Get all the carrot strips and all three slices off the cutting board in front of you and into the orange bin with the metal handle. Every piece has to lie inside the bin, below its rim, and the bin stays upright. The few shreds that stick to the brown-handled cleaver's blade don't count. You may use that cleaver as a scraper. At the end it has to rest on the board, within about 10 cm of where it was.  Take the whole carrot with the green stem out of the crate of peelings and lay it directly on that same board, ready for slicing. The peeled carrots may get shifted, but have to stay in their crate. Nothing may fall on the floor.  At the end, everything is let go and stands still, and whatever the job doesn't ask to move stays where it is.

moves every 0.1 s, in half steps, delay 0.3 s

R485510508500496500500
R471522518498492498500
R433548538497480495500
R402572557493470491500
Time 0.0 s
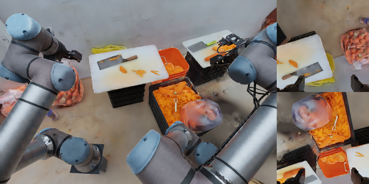C557 R597631380499589546400499501088 L415633387500588547400498504088

R370594574490454488500
R348610587488444484500
R335620593487432482500
R328624596485424479500
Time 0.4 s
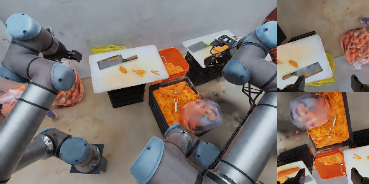C557 R589637385497589545400501492088 L415633387500588547400498504088

R324628597483416477482
R322628597484410475482
R320630596482408475482
R322626599482404475490
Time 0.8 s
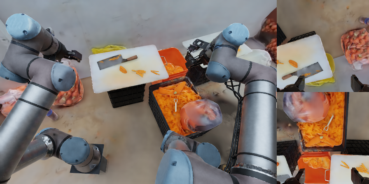C557 R570651396492592538407507464088 L415633387500588547400498504088

R322628599482404475500
R322628599482404475500
R322628599484406475500
R322628599484408475500
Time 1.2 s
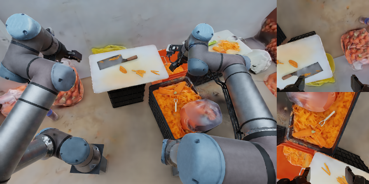C557 R551665406490595528425511435069 L415633387500588547400498504088

R322630599483414477500
R324630599485418477500
R335622593487430482500
R346614586488440484500
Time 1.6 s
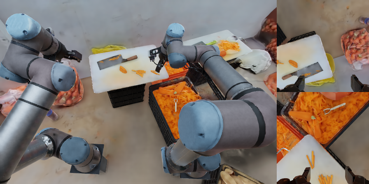C557 R530680418491598517457512410069 L415633387500588547400498504088

R375592569492456489500
R400574555493468491500
R431552537495478493500
R451536526497486495500
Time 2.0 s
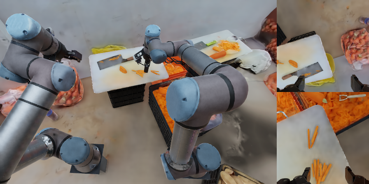C557 R511694429495599509487509401069 L415633387500588547400498504088

R471522516498492498500
R482512509
R491506505
R495504503
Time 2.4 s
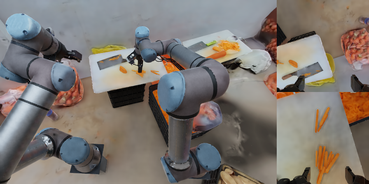C557 R500702435497600506498506400069 L415633387500588547400498504088

R498502502
hold
hold
hold
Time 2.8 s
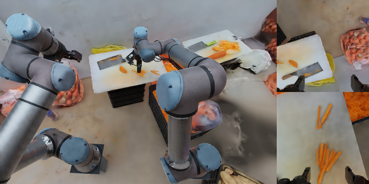C557 R499703435497600506499506400069 L415633387500588547400498504088

R497522504500514500500
R495544507500528502500
R494562509500532502500
R495574507500528502500
R497566506498520502500
R498554502498512500500
R500538500498506500500
R500526498
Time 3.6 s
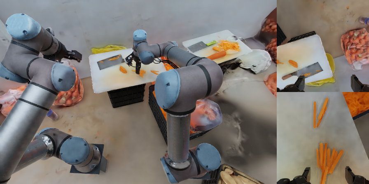C557 R499709437497600507488506401069 L415633387500588547400498504088

R500518498
R500512498
R500510498
R500508498
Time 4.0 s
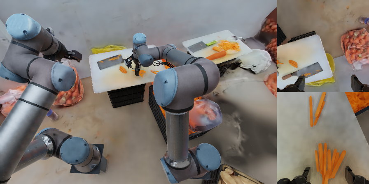C557 R498714437498600506485506401069 L415633387500588547400498504088

R500508498
R500508498
R502508498
R502508498
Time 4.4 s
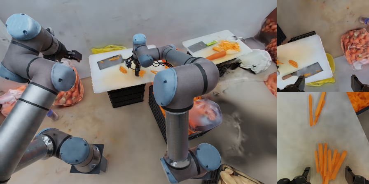C557 R498715437498600506485506401069 L415633387500588547400498504088

R503506496
R503504496
R503504496
R502502498
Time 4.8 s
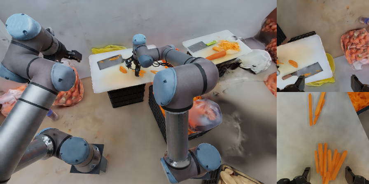C557 R498715437498600506485506401069 L415633387500588547400498504088

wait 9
R501502496
R500504498
R500504498
R502506498
R502506498
R502506498
R503506496
R503506496
R501506496
R501506496
R501506496
R503506496
R503506496
R503506496
R503506496
R503506496
R501506496
R503502496
R503498494
R503496494
R503496494
R503494494500502500495
R503494496500502500495
R502494498500502500489
R500492498500500500489
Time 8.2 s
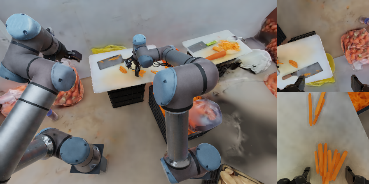C557 R498716437498600506485506401070 L415633387500588547400498504088

R500494498500500500485
R500494498500500500486
R500494498500500500482
R500494498500500500483
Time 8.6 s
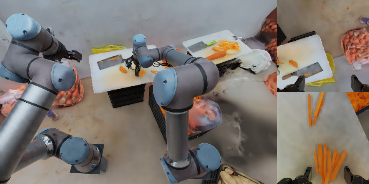C557 R498715437498600507484506401063 L415633387500588547400498504088

R500494500500500500476
R500492500500500500478
R500494500500500500472
R500494500500500500473
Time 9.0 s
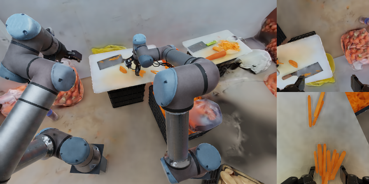C557 R498714437498600507484506401044 L415633387500588547400498504088

R500498500500500500468
R500498502500500500471
R500498502500500500473
R500498502500500500474
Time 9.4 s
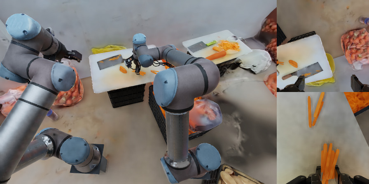C557 R499714437498600506484506401027 L415633387500588547400498504088

R500484502500500500474
R500472500
R500458498
R500446498
R500450498
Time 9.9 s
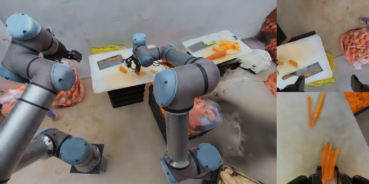C557 R499713437498600506484506401026 L415633387500588547400498504088

R500456498
R500470498
R500480498
R500488500
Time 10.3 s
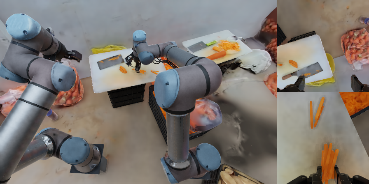C557 R499707437498600506484506401026 L415633387500588547400498504088

R500494500
hold
hold
hold
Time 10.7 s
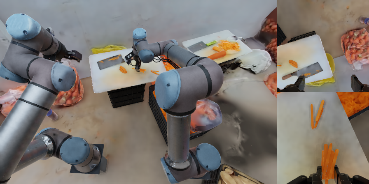C557 R499705436498600506484506401026 L415633387500588547400498504088

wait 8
R516500515
R530498529500496500490
R567496564500492500490
R600496595498486500490
R630494625496480499490
R651492644496474497490
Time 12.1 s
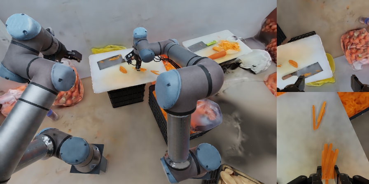C557 R500704438498600506485506401026 L415633387500588547400498504088

R666492653494470497490
R675492656494466497490
R686494650494464497490
R693496643494462497490
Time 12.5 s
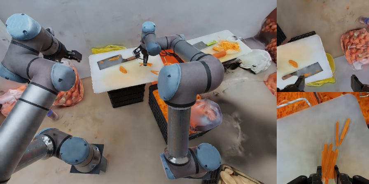C557 R514703451498600505492505400026 L415633387500588547400498504088

R702498630494462497490
R709500619494464497490
R716506606494466497490
R722512595494468497490
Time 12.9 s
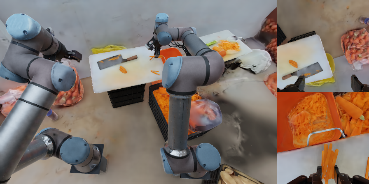C557 R538702472498600503509503400026 L415633387500588547400498504088

R702542580496474497490
R682570566496480497490
R638620547498488500490
R600662533498494500490
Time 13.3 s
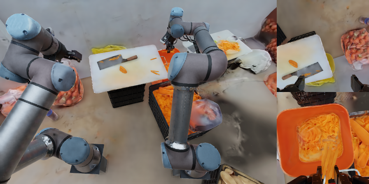C557 R563702485499600501523501403026 L415633387500588547400498504088

R562698520
R535722510
R518736503
R510742500
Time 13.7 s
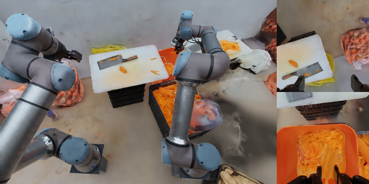C557 R578714490500600501528501404026 L415633387500588547400498504088

R505732497
R503720496
R503680494
R501644494
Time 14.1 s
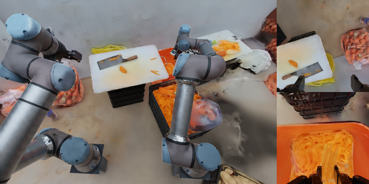C557 R581740492500600500528500404026 L415633387500588547400498504088

R501602494
R501572496
R501546496498500500530
R503528496498500500530
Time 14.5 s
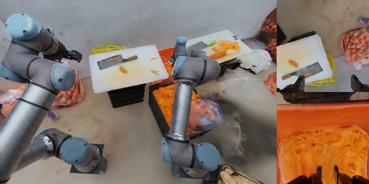C557 R581762491500600500528500404026 L415633387500588547400498504088

R502516498500500500530
R502508498500500500530
R502506498500500500524
R502506498500500500508
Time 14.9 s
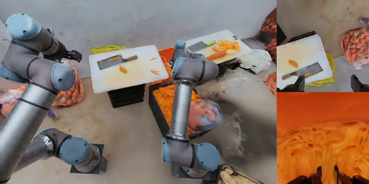C557 R581769491500600500528500404029 L415633387500588547400498504088

R500506498
R500504498
hold
hold
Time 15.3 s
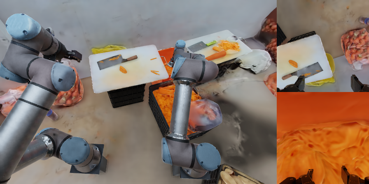C557 R581769491500600500528500404056 L415633387500588547400498504088

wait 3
R500476502
R500454502
R500402502
R500352502
R500310502
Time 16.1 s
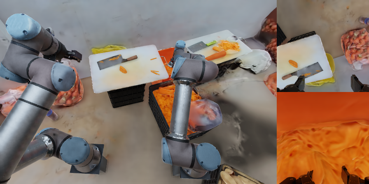C557 R581770491500600500528500404056 L415633387500588547400498504088

R500282500
R500266500
R500254502
R492252499500500500472
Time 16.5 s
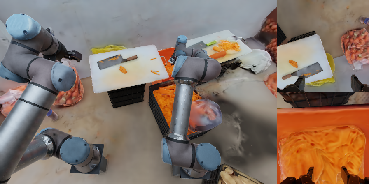C557 R581753491500600500528500404056 L415633387500588547400498504088

R485252495500500500472
R454280484500498500472
R425306474
R380358454504492501486
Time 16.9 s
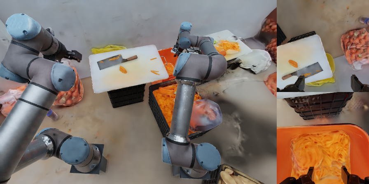C557 R581724491500600499528500404056 L415633387500588547400498504088

R342402440506488501500
R309446428510484502500
R290478421512482504500
R292494421512482504500
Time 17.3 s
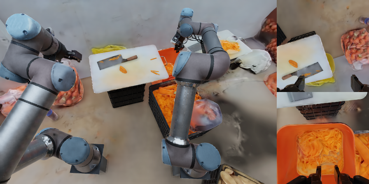C557 R571703487500600500530500404028 L415633387500588547400498504088

R300504425510484504500
R334506436508486501500
R368504450506490501500
R407502464504494501500
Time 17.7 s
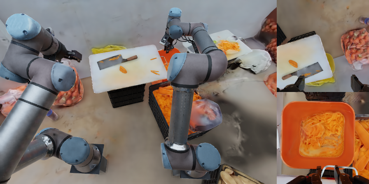C557 R547701478498600504536504407028 L415633387500588547400498504088

R435498475
R460496485
R477496490
R487494496
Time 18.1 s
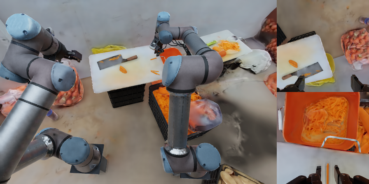C557 R532703473498600506540506409028 L415633387500588547400498504088

R492494497
R496494499
R496494499
R498494500
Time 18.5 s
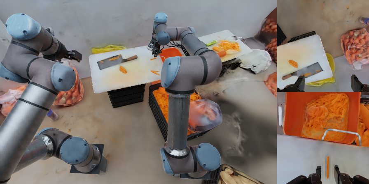C557 R530703472498600506540506409028 L415633387500588547400498504088

R498496500
hold
hold
hold
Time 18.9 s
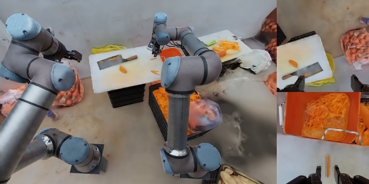C557 R529702471498600506540507409028 L415633387500588547400498504088

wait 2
R498522498
R497540495
R497556495
R496568497
R496564497
R498554500
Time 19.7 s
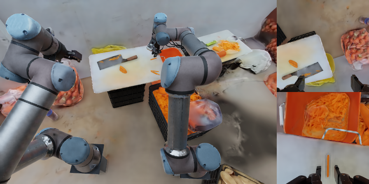C557 R529704471498600507540507409028 L415633387500588547400498504088

R498538500
R500526500
R500516500
R500510498
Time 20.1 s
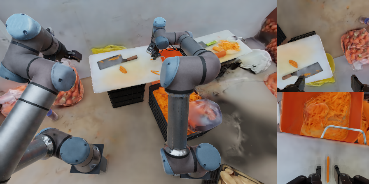C557 R529710471498600507540507409028 L415633387500588547400498504088

R500508498500500500487
R500504498500500500487
R500502500500500500472
R500500500500500500471
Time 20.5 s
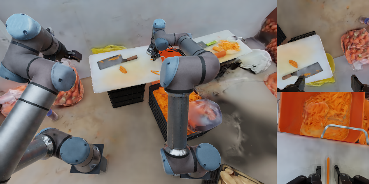C557 R529712471498600507540507409028 L415633387500588547400498504088

R500500500500500500482
R500500500500500500485
R500492498
R500492498
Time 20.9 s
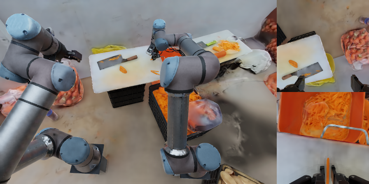C557 R529712471498600507540507409004 L415633387500588547400498504088

R500492498
R500492498
R500492498
R500492500
R500492500
R500492500
R500476500
R500458500
R500448500
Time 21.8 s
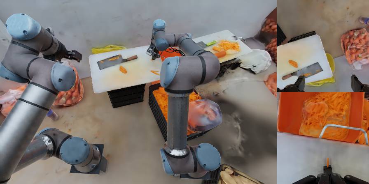C557 R529712470498600506540507409002 L415633387500588547400498504088

R500444500
R500452500
R500460500
R500474500
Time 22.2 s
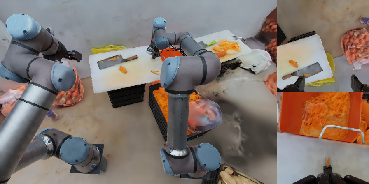C557 R529708470498600506540507409002 L415633387500588547400498504088

R500484500
R500490502
R500496502
hold
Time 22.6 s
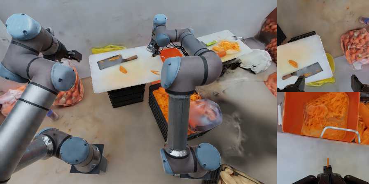C557 R529703470498600506540507409002 L415633387500588547400498504088

hold
hold
hold
R518500511
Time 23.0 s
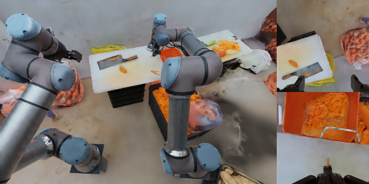C557 R529702470498600507540507409002 L415633387500588547400498504088

R537498520
R585498540496504499498
R624502557494508499498
R665504570490514498498
R692504578490516498498
R708510579490518498498
R716518578490518496498
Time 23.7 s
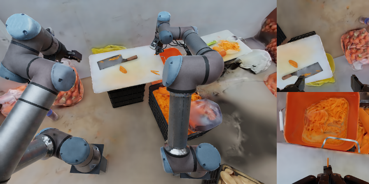C557 R539701476498600506538506408002 L415633387500588547400498504088

R699548569490516496498
R679576560492512499498
R635626542494508499498
R596666530496504499498
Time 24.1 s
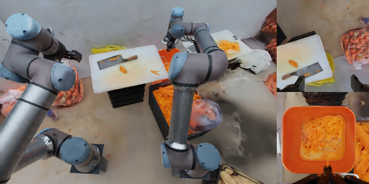C557 R564702485499600503532503405002 L415633387500588547400498504088

R560700518
R533724507
R518738501
R509746497
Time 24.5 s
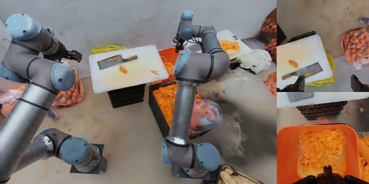C557 R579716491500600501529501404002 L415633387500588547400498504088

R505734497
R503720494
R501680494
R501644494
